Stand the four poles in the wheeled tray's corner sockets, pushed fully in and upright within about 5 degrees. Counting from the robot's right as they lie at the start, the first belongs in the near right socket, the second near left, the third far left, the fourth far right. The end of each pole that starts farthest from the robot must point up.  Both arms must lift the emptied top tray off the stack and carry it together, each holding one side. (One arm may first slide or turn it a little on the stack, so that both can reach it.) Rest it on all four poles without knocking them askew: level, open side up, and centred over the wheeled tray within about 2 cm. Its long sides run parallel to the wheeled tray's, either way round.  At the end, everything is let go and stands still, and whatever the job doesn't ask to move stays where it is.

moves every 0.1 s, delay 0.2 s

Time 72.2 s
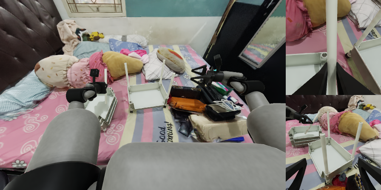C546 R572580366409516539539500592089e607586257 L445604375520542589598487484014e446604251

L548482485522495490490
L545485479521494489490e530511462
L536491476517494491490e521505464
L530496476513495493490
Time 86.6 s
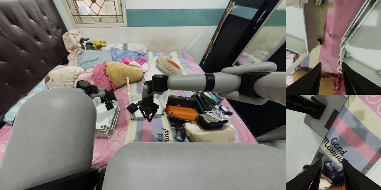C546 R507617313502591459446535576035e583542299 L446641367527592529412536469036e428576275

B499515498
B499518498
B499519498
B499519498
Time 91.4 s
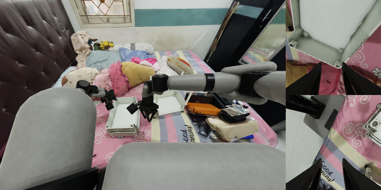C547 R501620317502591459445535576035e577544303 L440644370528592529412536469036e422579279

B499520498
B499519498
B499519497
B499519497
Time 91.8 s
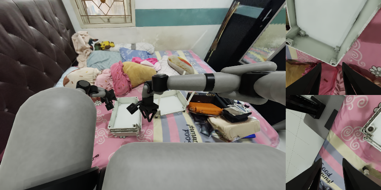C546 R505618317502591459446535577035e581542302 L445642371528592529412536470036e427577279

B499519497
B499519497
B499520498
B499520498
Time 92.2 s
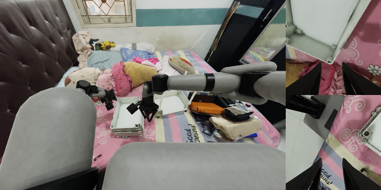C546 R505620314502591459446535576035e581544300 L445644367528592529412536470036e427579275

B499520498
B499520497
B499519497
B499519497
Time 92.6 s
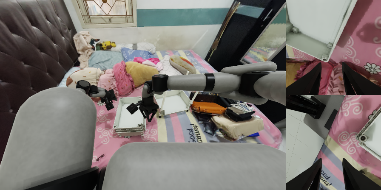C546 R509614320502591459445535576035e585538306 L448638374528592529412536469036e430573282

B499519498
B499519498
B499519497
B499520497
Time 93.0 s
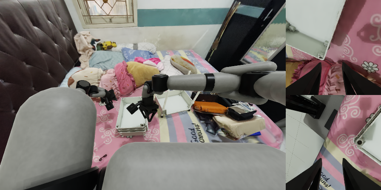C547 R510617318502591459446535577035e586540304 L450640372528592529412536470036e431575281

B499520497
B499520498
B500515499
B500509499
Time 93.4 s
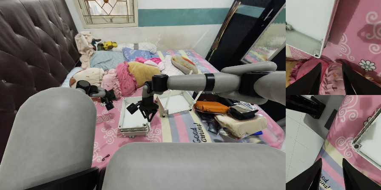C547 R500618315502591459446535576035e577542300 L440641368528592529412536470036e422576277

hold
hold
hold
hold
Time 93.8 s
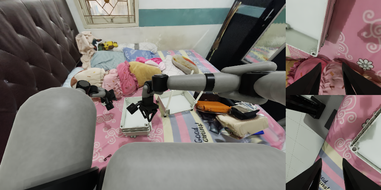C547 R507618316502591459445535576035e582543302 L446642370528592529412536470036e428577278

R497503501502501499500 L502501500500501501500
R495507502504503498500 L504503501499502502500
R490516504509506494500 L510505502499505504500
R485523507512509492500e471504509 L515506503499507506500
R479527506514511489500e458509511 L518508501498508507500
R476525508516513487500 L519508501498509509500
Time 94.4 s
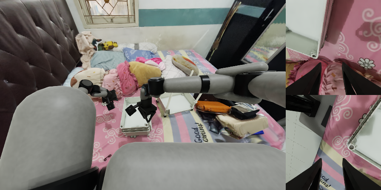C547 R504625318506595469455530584035e575545304 L449644371523593527408530475036e430577280

R473523508516513487500 L517506502499509510500
R473524504514513486500 L517505503499509510500
R475522504512512486500 L515504503499509509500
R474518502510511487500 L514503503499508507500
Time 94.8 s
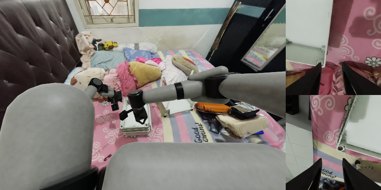C547 R497638323525596489481516597035e552551306 L458648371513597523402516488036e435577285

R477515501507510490500 L509505502500506506500
R479513498505508492500 L507506501500505505500
R485511496502505496500 L505507499500503503500
R489509495500503498500 L502507500
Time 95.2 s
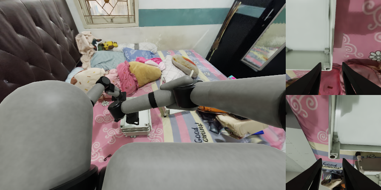C547 R491644326538592496494507600035e535555303 L461649372507597522400508496036e437577287

R493504495 L499505500e500495503
R498501497 L500503500e499495503
R498499497 L499499501
R498500497 L497498501
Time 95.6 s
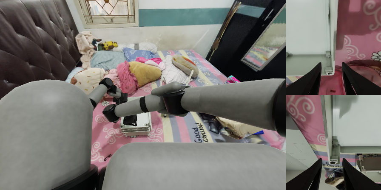C547 R489646326540592495498506600035e528557300 L462652371506598521400506498036e438576288

R498500497 L498499501
R498500497 L498499501
R498499497 L498499501
R499499498
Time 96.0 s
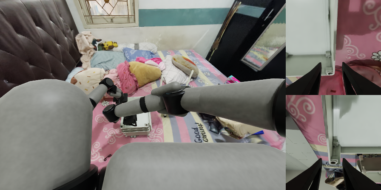C547 R489646325540592495498507600035e528557300 L462652372505598521400506498036e438576288

hold
hold
hold
R505508504500498500500 L501508502500498500500
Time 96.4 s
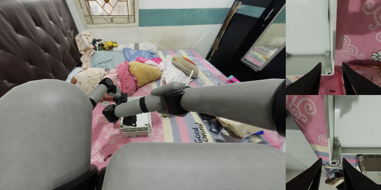C547 R489646325540592495497507600035e529558300 L461652372506597522400506497036e438576289

R510514507500496500500 L503514503500496500500
R510514507500497500500 L506514502
R510513506 L506512501
R504513503 L503513498
R502512501 L503512498
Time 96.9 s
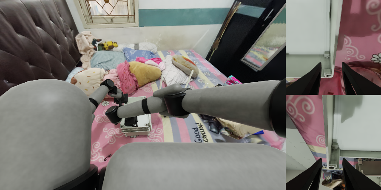C547 R491651326540592495493508599035e530560300 L462656374505597523400507493036e440577290

R501508502 L505509498
R499505501 L504509497
R499506502 L504508498
R499507502 L504509497
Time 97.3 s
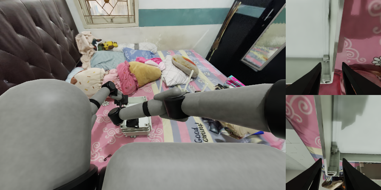C547 R492655326540592495494508599035e530563299 L461659374505597523401507493036e442578290

R500507501 L504509498
R499505501 L504508498
R499503502501499501465 L504505497499500500465
R500500503501499500465 L504502498499500500465
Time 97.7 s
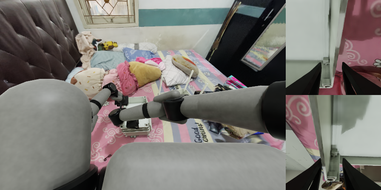C547 R492658326540592495494508599035e529564298 L462662373505597522401507493036e443578291

R501499503501500500479 L503501499500501500479
R499499502501500500491 L504500499500501500492
R499500501501500500491 L505500499500501500492
R498500500500500501491 L504500499500501500492
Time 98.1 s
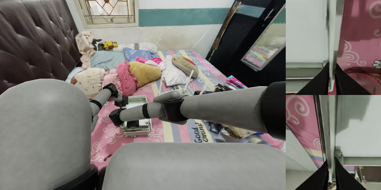C547 R493658326540592496494507600010e529565298 L461662373504597522400506492009e443578291

R498499499 L504500499
L504500499
R498499501 L503500499
L503500499
L503500499
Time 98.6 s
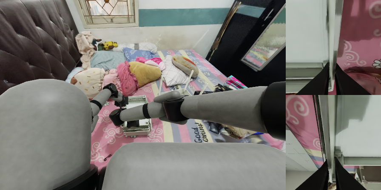C547 R493658327540592496494507600010e530564298 L461662373504597522400506493009e443578290

L503500499
L503500499
R498499500 L503500499
R498494500 L503494499
R498488500 L503489499
R498480500 L504479500
R497474502 L503474501
R497466503 L503467502
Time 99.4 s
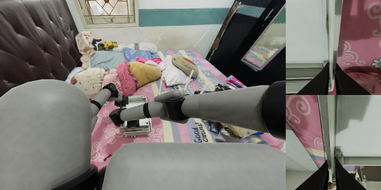C547 R493655326540592495494508600010e531562300 L461660372502598522400504493009e441578289

R498462502 L504463501
R507455505502493501491 L502454497501494499492
R515450508502486501491 L500448493501487499492
R523449512502482501491 L502446490502483499492
